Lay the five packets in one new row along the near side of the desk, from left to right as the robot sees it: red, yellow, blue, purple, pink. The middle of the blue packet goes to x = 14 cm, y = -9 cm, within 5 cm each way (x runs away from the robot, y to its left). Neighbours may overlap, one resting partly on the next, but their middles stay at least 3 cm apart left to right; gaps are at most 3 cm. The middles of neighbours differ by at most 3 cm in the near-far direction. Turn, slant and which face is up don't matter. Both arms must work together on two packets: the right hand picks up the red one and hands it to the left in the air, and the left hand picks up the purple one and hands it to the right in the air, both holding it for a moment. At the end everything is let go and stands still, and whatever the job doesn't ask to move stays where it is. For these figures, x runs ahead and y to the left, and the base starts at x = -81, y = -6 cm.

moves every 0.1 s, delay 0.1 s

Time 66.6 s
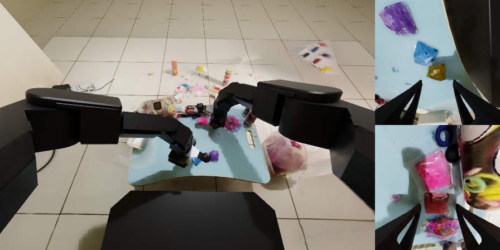C560 R536663349496600503521498598071e566563301 L496655300503600499459500409064e430564299

R499506494499500500494
R497506494499500500494
R497506493499500501494
R497505493499500501494
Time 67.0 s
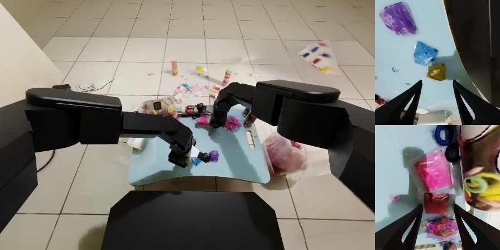C560 R536664349496600502521499598063e565563301 L496655300503600499459500409064e430564299

R498505494499500500494
R498505495499500501494
R499505496499500501494
R499505496500500501494
